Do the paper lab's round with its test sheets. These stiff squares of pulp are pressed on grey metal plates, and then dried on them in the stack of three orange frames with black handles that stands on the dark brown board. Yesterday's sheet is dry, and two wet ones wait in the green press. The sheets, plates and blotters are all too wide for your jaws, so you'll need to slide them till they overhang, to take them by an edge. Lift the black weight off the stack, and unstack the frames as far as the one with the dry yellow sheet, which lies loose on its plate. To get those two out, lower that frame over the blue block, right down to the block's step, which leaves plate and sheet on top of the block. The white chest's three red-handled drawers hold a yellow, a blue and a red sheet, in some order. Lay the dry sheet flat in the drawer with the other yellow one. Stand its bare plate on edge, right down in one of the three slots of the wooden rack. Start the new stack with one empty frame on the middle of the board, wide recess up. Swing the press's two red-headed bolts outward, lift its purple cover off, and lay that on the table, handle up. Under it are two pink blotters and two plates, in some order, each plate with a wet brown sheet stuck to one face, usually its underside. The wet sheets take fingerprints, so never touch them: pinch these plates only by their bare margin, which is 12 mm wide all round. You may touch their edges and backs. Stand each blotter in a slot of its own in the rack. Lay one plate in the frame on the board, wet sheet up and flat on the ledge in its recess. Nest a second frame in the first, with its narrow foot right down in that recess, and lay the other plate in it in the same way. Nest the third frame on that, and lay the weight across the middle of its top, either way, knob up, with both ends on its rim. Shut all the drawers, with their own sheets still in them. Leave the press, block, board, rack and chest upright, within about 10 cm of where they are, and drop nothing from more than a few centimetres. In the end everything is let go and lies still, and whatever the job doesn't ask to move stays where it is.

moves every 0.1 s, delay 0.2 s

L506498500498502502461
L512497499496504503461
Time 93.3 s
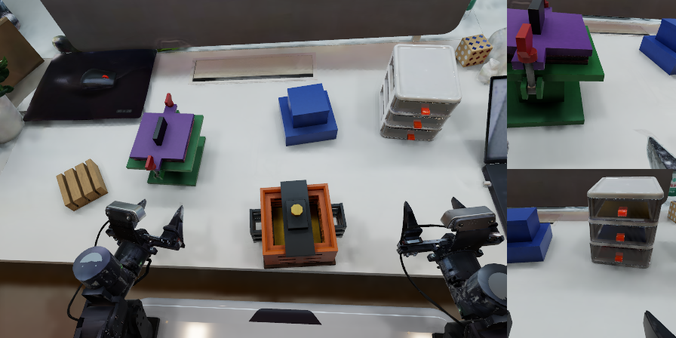C561 R572651313492513599600505507088 L439659319529521593595486473087

L527491498492508508474
L539487497489511511492
L553483496484515516500
L560482496481517519500
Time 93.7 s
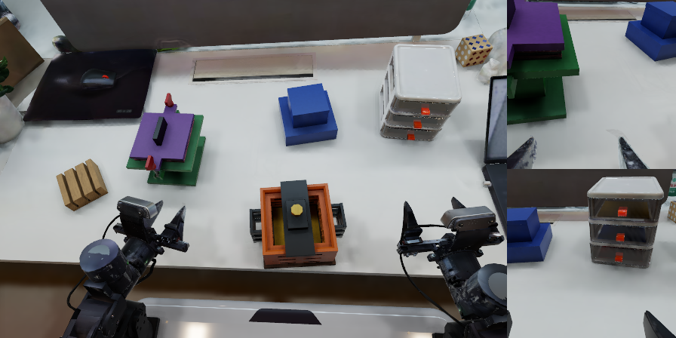C561 R572651313492513599600505507088 L447658317537531588593489465049

L565481495479518520500
L566482494479519520500
L565484492478519520500
L564485491478520520500
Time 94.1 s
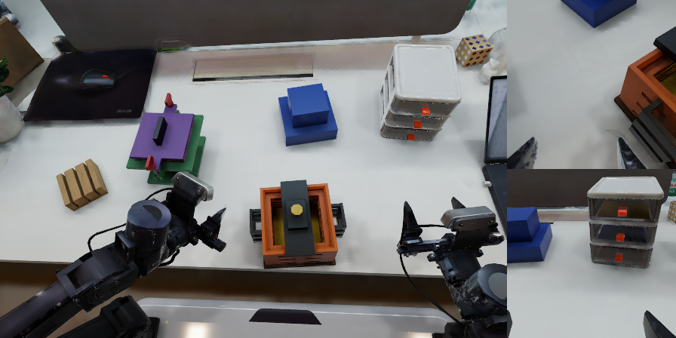C561 R572651313492513599600505507088 L472651314546560566582501442048

L557487490479518519500
L550489489481517517500
L537492490485514514500
L527494491488512512500
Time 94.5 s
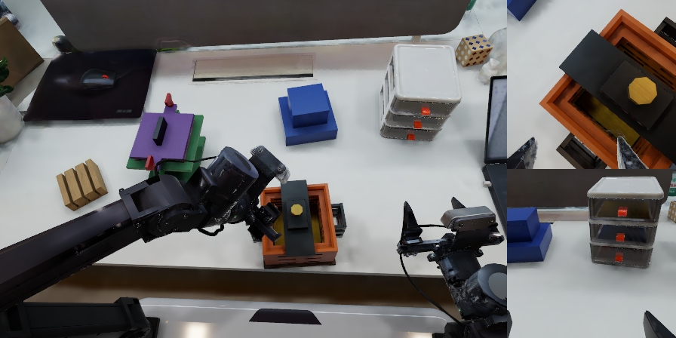C561 R572651313492513599600505507088 L494645312542582540567502426048

L517496492491508509500
L511497494493506506500
L504498495496503503500
L500499497
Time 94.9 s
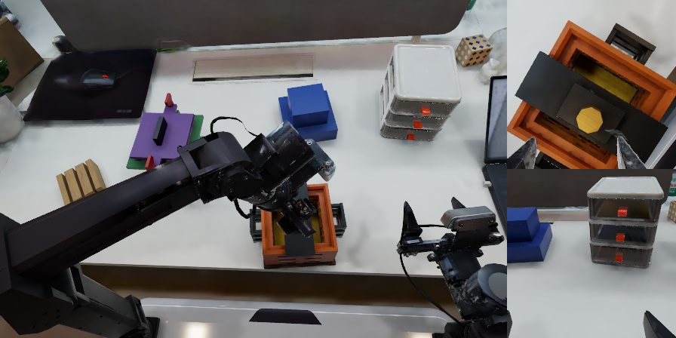C561 R572651313492513599600505507088 L508642309532592520554500416048

L499499498
L499499499
L499499498
L499499498
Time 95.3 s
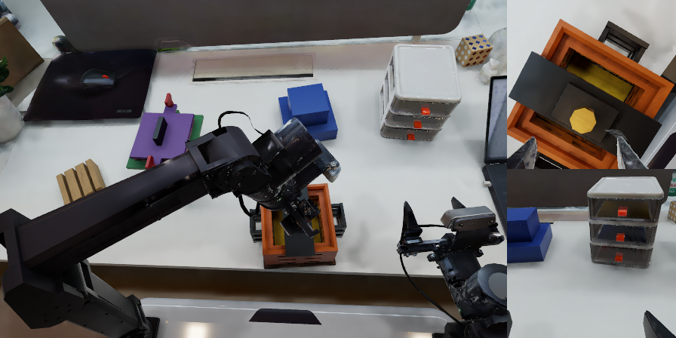C561 R572651313492513599600505507088 L508642308531593518553499415048

L499499499
L499499499
L499499499
L499499499
L499499499
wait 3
L501504500
L501509501
L503519502
L505526503
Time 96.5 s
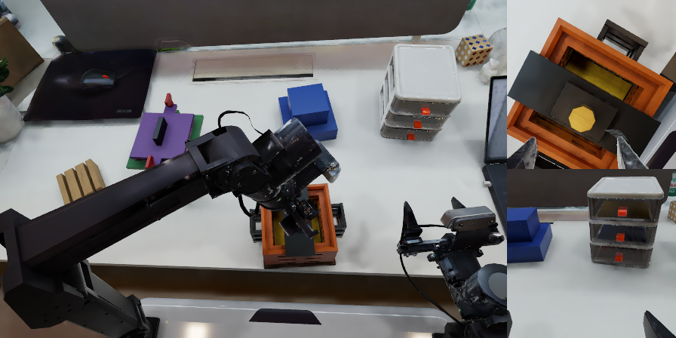C561 R572651313492513599600505507088 L508642308531594517553499415048

L506526504
L506523504
L505516503
L504511502
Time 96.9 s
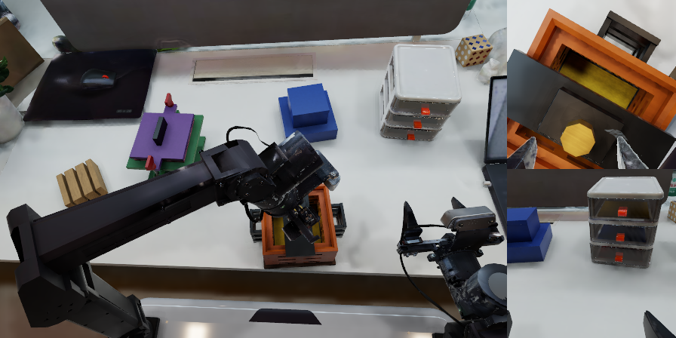C561 R572651313492513599600505507088 L509651308530594517553499415048

L503506502
L501503501
L501502501
hold
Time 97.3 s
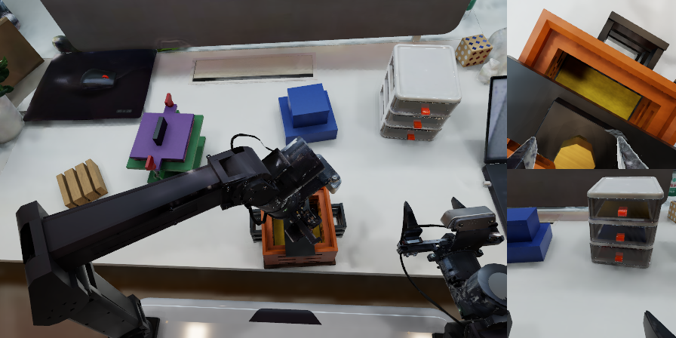C561 R572651313492513599600505507088 L510654309531594517553499415048

hold
L500501500500500500460
L500501500500500500460
L500501500500500500465
L500502500500499500478
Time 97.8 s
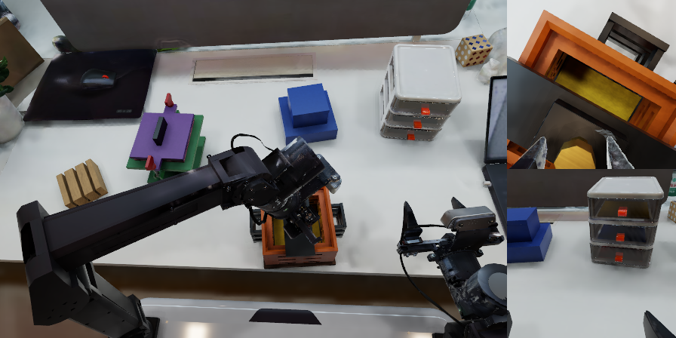C561 R572651313492513599600505507088 L510654309531594517553498415029

L499502501500499501478
L500501501500500500478
L500496500
L500491500
L499480500
L500470501
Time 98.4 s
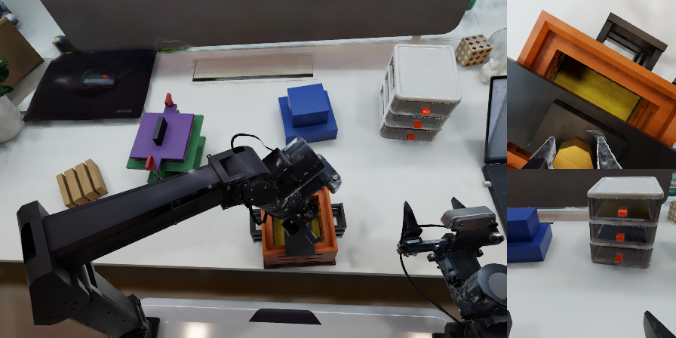C561 R572651313492513599600505507088 L510654309531594517552498415023

L489466502502494498490
L475468502502488497490
L450477500502480499490
L434484501502474499490
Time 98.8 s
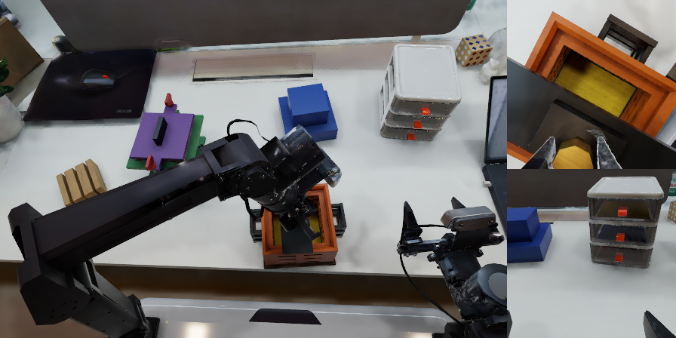C561 R572651313492513599600505507088 L509648308529594516553498415023

L427490501502470499490
L428490501502470499490
L430493501503470498490
L430497501503471499490
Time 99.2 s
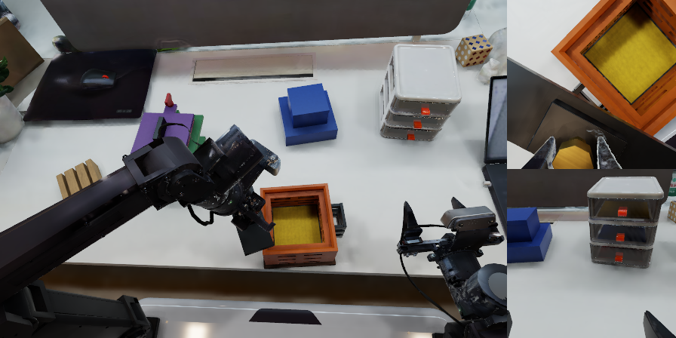C561 R572651313492513599600505507088 L486643308523595523575498434023

L429504501503471500490
L429508501503471500490
L431515501503472500490
L433520501503474500490
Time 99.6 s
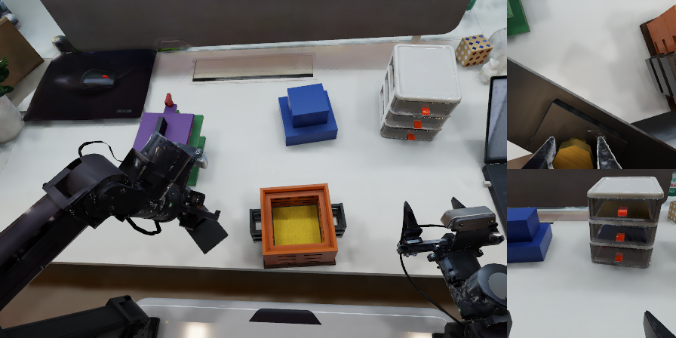C561 R572651313492513599600505507088 L456644308511594531595498470023

L437525502503476500490
L438526504504478500490
L439527505504479500490
L438527505504479501490
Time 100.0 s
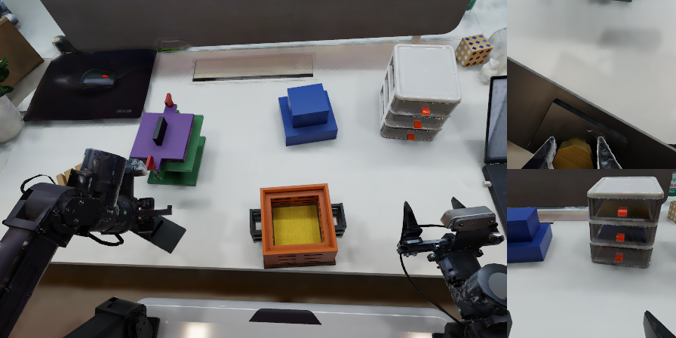C561 R572651313492513599600505507088 L430654307499595532600499507023

L443525506504481502490
L447523507504482502490
L461523508505488502490
L472524508505492502490
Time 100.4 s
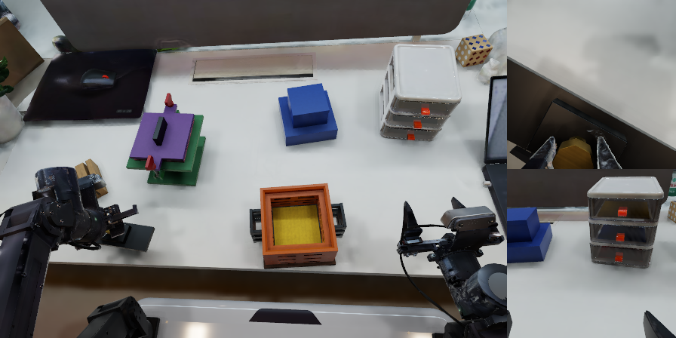C561 R572651313492513599600505507088 L407666307489595529593499536023

L486522508504497501490
L493518509504499501490
L496511509504501502490
L496506508504500502490
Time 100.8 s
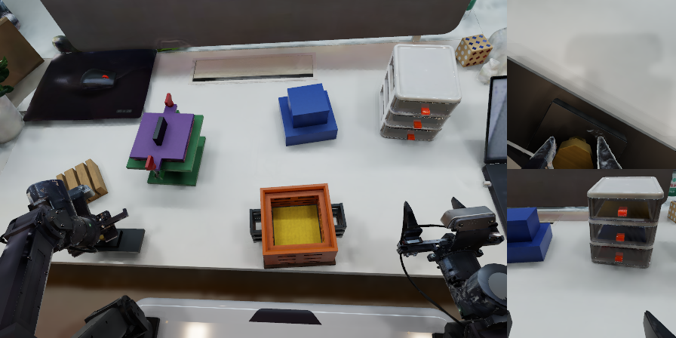C561 R572651313492513599600505507088 L399677307487595528589499545023

L496501508504500502490
L497500506503500501490
L497500506503500501490
L498500505
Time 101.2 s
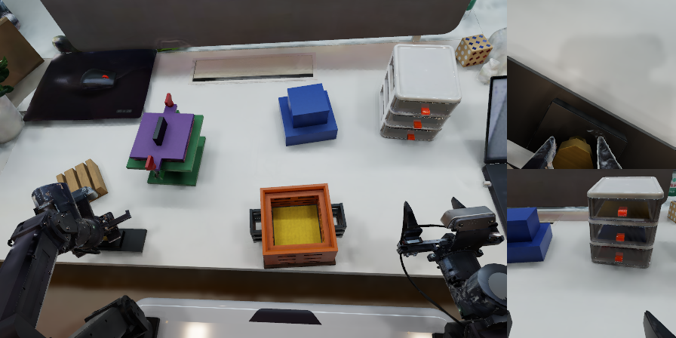C561 R572651313492513599600505507088 L399679308486594530589499545023

L498499505
L498500505
L498500505
L498499505
R500500500500500500460 L498499505502500501526
R500500500500500500460 L498500505502500501526
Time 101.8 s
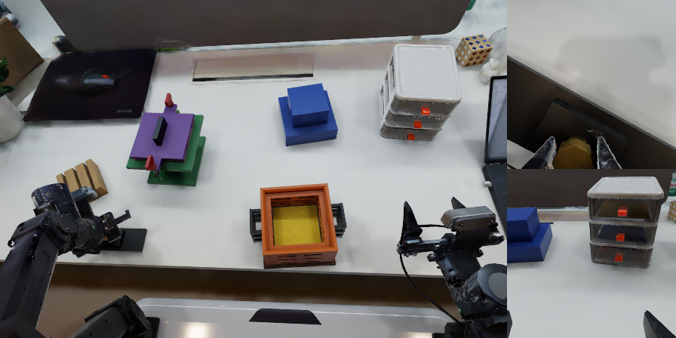C561 R572651313492513599600505507088 L399679308486594530589499545023

R500500500500500500460 L498500504502500501521
R500500500500500500465
R500500500500500500477
R500500500500500500491
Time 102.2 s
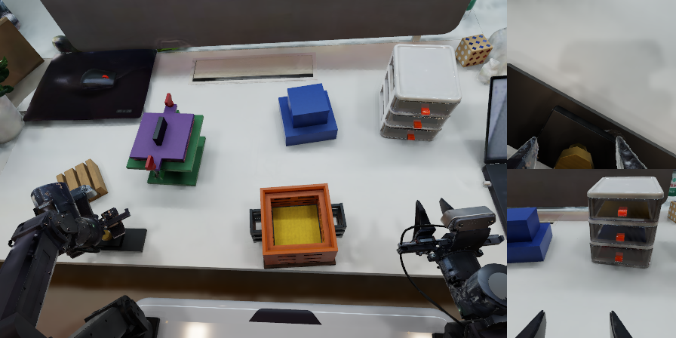C561 R572651313492513599600505507036 L398679309485593532589499545047

hold
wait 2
R495500500496500500500 L501496499
R490500499492500499500 L502492497499500499500
R480498498484502498500 L503482494
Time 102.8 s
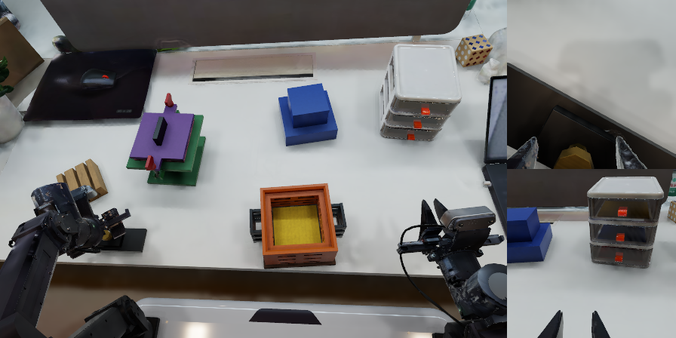C561 R572652313491514599600505508020 L398679309485593532589499545047

R473498498477503497500 L504475493498500499500
R468499497471504496500 L504474493
R467501496469505495500 L504477493
R466502495467504495500 L502484494
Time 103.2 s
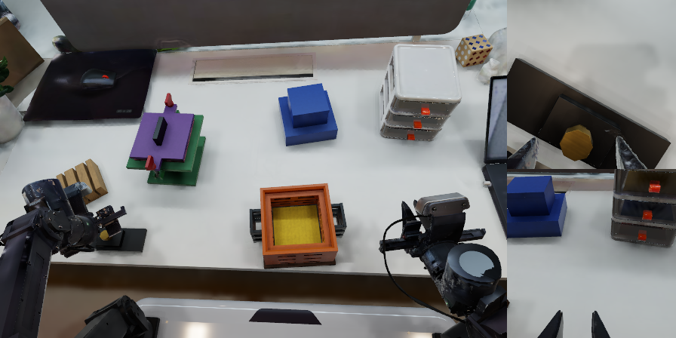C561 R561651312489538592599504510020 L399672308486594532589498545047

R466503493467504495500 L501490496
R465504491467503495500 L501496497
R465504490467502495500 L500497498
R471503490471502496500 L500498499
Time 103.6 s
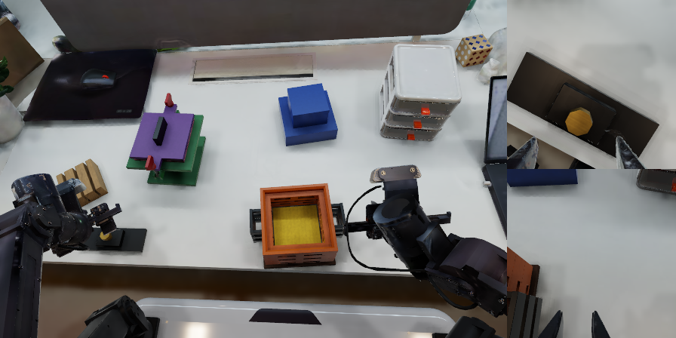C561 R546651313495572569600501506020 L400667307486594531589498545047

R477502490475502496500
R486502491483501497500
R492501492488501497500
R499500494494501498500
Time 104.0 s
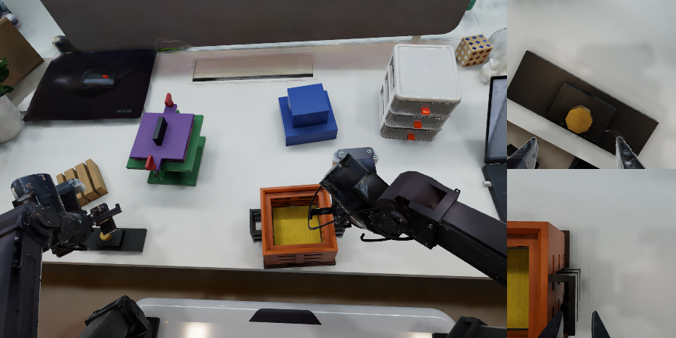C561 R534652312498591541600500504020 L400667307486594531589498545047

R501500496497500499500
R503500497
R503500498
R503500498
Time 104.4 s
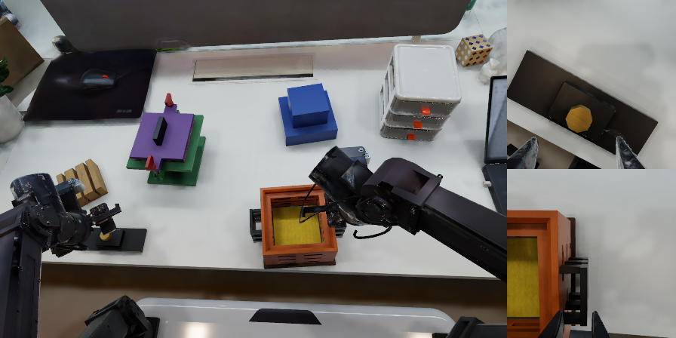C561 R532653310499594534600500504020 L400667307486594531589498545047

R502500498
R502500498
R503500498
R502500498
R502500498
R503500498
R502500498
R502500498
R502500498
R503500498
R503500498
R502500498
R502499498
R502500498
R502500498
R502499499
R502499499
R502499499
R502499499
R502499499
R501499499
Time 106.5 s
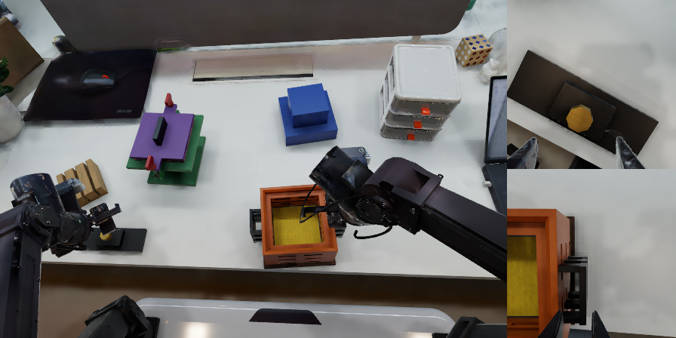C561 R533653310499594534600500504020 L400666306486594531589499545047

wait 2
R500504501
R500508501
R499519504
R498526506501500500500
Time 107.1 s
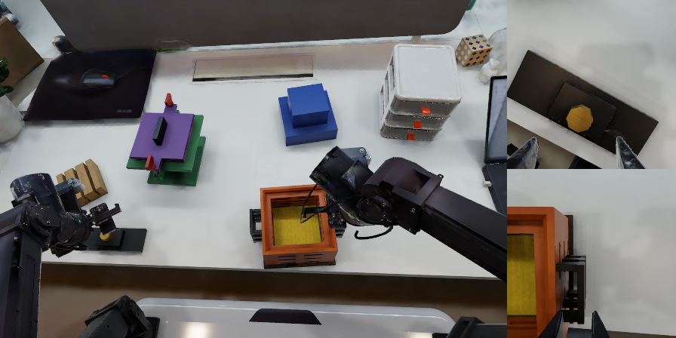C561 R533653310499594533600499504020 L400666306486594531589499545047

R498527506
R498523506
R499516505
R499512504
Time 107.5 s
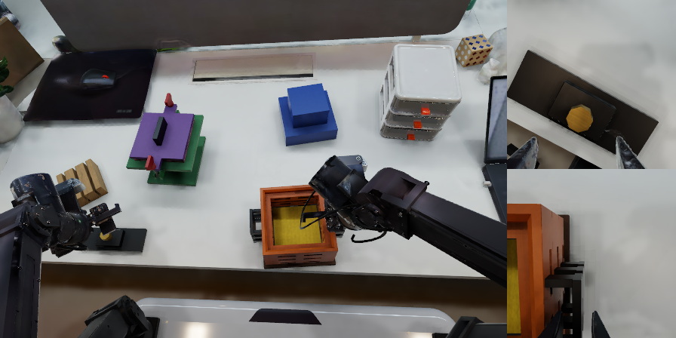C561 R533662311500594534600499504020 L400666306486594531589499545047

R500506502
R500504501
R500502500
R500502500
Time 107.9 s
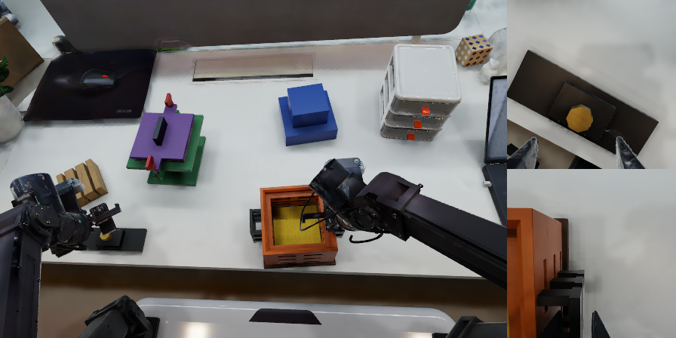C561 R533665312499594534600499504020 L400666306486594531589499545047

R500502500
R500502500
R500502500
R500502500
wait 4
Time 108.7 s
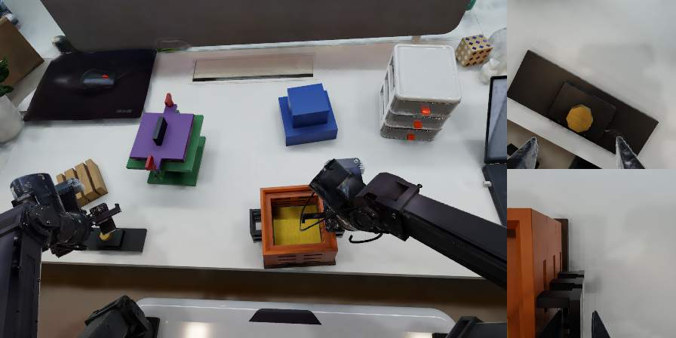C561 R533665312499594534600499504020 L400666306486594531589499545047

R500500500500500500479
R500500500500500500479
R500500500500501500492
R500500500500500500495
R500500500500500500495
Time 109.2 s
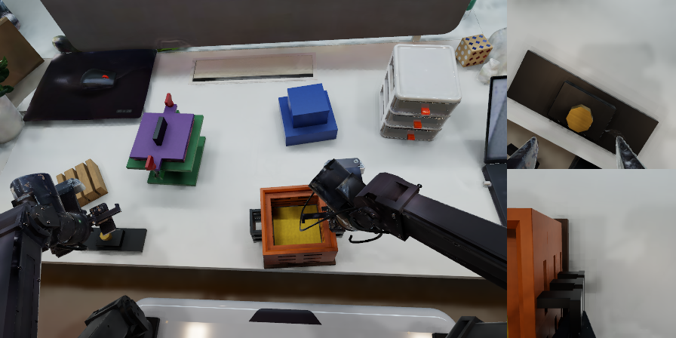C561 R533666312499594534600499504006 L400666306486594531589499545047

R500500500500500500495
R500494500
R500488500
R501477500
R499468501
R518470506502506502495
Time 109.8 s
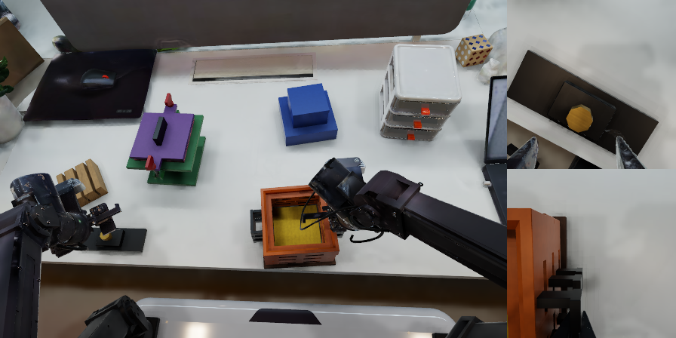C561 R533664312500594533600498504006 L400666306486594531589499545047

R539477511501512501495
R561487517501518500495
R568494518501519500495
R572497519501520500495
